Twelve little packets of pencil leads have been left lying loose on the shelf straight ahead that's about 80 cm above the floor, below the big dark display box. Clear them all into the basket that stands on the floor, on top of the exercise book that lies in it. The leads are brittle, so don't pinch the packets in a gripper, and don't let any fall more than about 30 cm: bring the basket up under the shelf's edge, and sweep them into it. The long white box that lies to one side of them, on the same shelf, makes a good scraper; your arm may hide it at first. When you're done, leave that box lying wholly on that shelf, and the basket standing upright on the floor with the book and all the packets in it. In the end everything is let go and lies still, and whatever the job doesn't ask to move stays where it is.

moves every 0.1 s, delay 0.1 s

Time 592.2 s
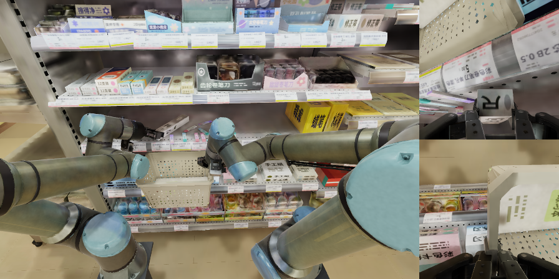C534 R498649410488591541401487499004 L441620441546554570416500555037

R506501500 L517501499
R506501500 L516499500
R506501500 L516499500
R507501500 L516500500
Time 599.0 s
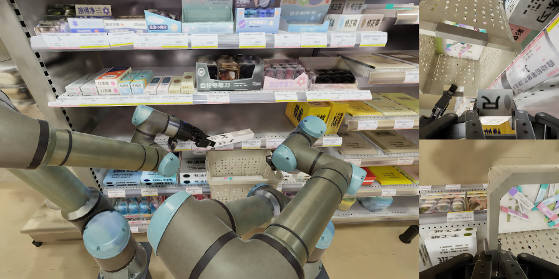C534 R568650411488591540401487499004 L501620423579555527468500595037

R503500501 L501500497
R502500501 L501500497500503500490
R502500501 L501499497
R502500500 L501499498500503500490
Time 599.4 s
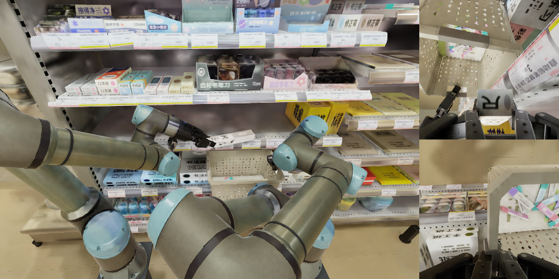C534 R569650411488591540401487499004 L501621422580555524471500596037

R503500500 L501499498
R503500500 L501500498500503500490
L501500498
hold
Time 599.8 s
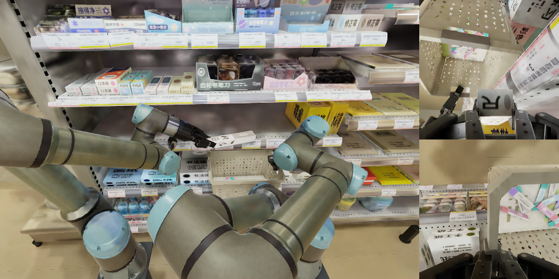C534 R570650411488591540401488499004 L501620422581555522474500597037

hold
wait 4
R494501499 L495499503500496500490
R488502497 L491499506500492500490
R484503496 L487500508500490500490
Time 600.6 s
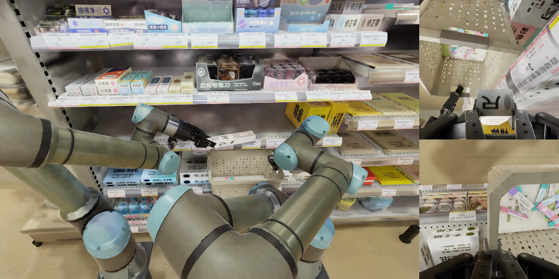C534 R569650411488591540401487498004 L500620422580555523472500596037

R484503496 L488500508500490500490
R489503497 L491500506500493500490
R488503497 L491500506500493500490
R488503497 L490501507500492500490
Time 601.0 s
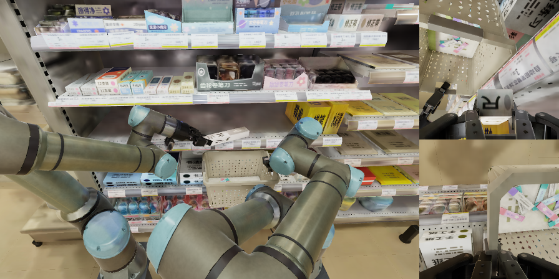C534 R563650410488591540401487498004 L496620425577555533460500592037

R484503496 L487501508500490500490
R485504496 L488500508500490500490
R487503496 L490500506500493500490
R487503497 L490500505500493500490
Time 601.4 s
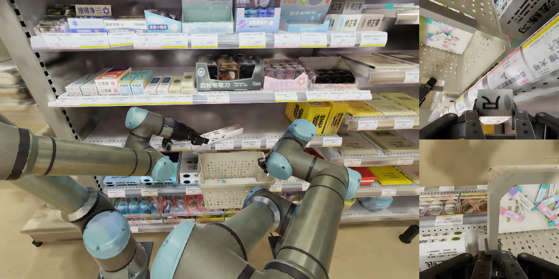C534 R558651409488591540401487498004 L492620428573555541451500587037

R487503497 L488501505500493500490
R484504496 L486501507500492500490
R485504496 L487501507500492500490
R484504496 L487500507500492500490
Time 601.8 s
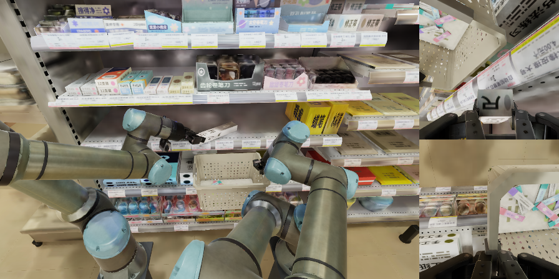C534 R553652407488591541401487498004 L488620430569555548443500582037

R489504497 L490500504500494500490
R488504496 L490501504500495500490
R488504497 L489502503500495500490
R484504496 L486501504500494500490
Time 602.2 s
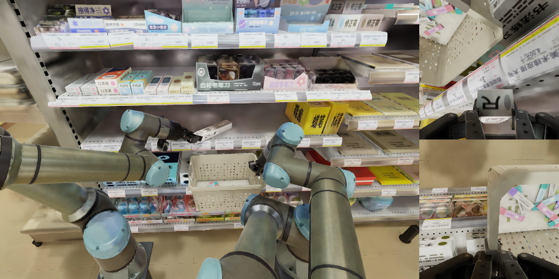C534 R548653406488591540401487498004 L484619432565554553436500577037

R485504496 L486501504500494500490
R484504496 L486501505500494500490
R484504496 L485502505500494500490
R484504496 L485501505500494501490
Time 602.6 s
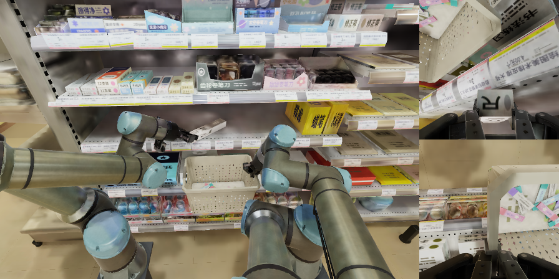C534 R543654405488591540401487498004 L480619434561554558431500572037

R488503496 L488501504500495501490
R488504496 L488501503500496500490
R487504496 L487502503499496500490
R484505496 L484501503499496500490
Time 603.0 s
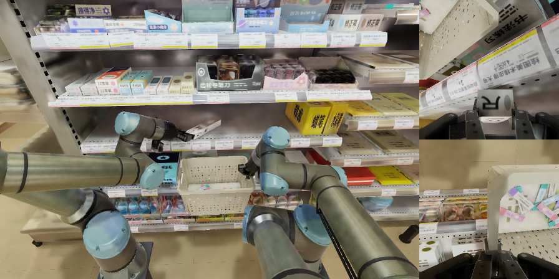C534 R538655404488591540401487498004 L475619435557554562426500568037

R485505496 L485501503500496500490
R485505496 L485500503500496500490
R485505495 L485501503500495500490
R485505496 L484501504500495500490
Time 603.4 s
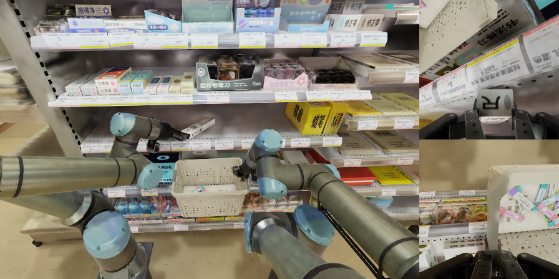C534 R532656403488591540401487498004 L470619437554554565423500564037

R486505496 L486501504500496500490
R486505496 L485501504500496500490
R486506495 L485501503500496500490
R486507495 L484501503500495500490
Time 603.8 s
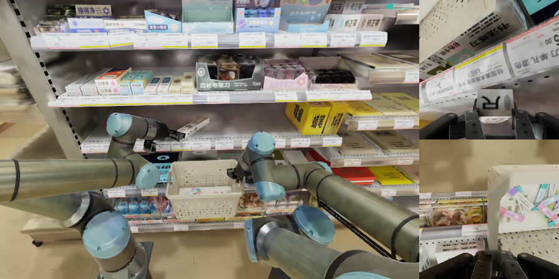C534 R527658401488591540401487498004 L465619438550554567420500560037

R486507495 L484501503500495500490
R486506495 L484501503500495500490
R486506495 L484501503500496500490
R486506496 L485502503500496500490
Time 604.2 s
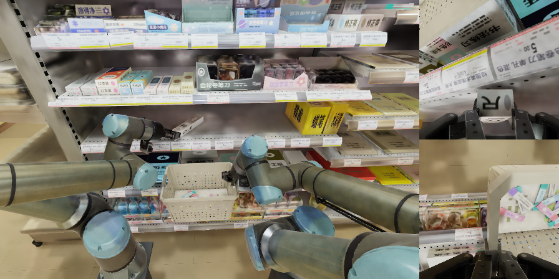C534 R521661399488591540401487498004 L458619439546554571416500554037

R486506496 L486502503499496501490
R487506496 L486502503500496501490
R487506496 L484501503500496500490
R487506496 L484501502500497500490
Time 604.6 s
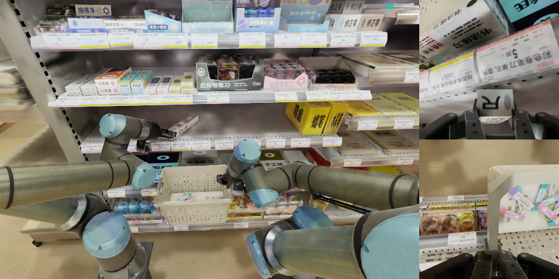C534 R516663398488591540401488498004 L454619440542554573414500550037

R486507496 L484501502499497500490
R486507496 L485501502
R487507496 L485500502500497500490
R487507496 L485500502500497500490
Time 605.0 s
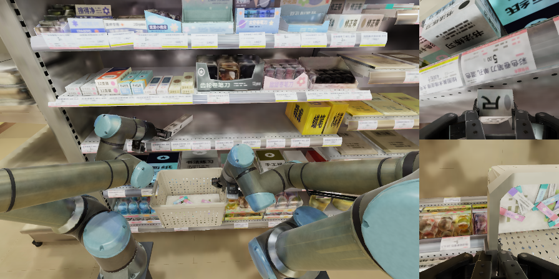C534 R511666396488591540401488498004 L448620441540555574412500547037

R488506496 L486501502500497500490
R488507496 L485502502
R488507496 L486501501500498500490
R487509496 L485501501
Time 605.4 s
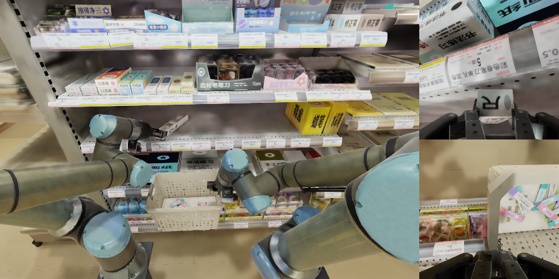C534 R507669394488591540401488498004 L443620442537555575410500544037

R487508496 L485501501
R488508496 L484502501500499500490
R488508496 L485501501
R488509495 L486500501500498500490
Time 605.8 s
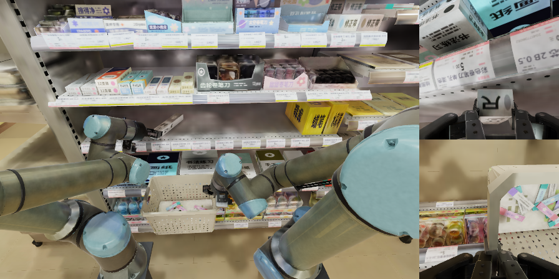C534 R502672393488591540401488498004 L437620442536555576410500543037

R489508496 L487501501
R489508496 L487500501
R489509496 L486500501500499500490
R489510495 L485500501
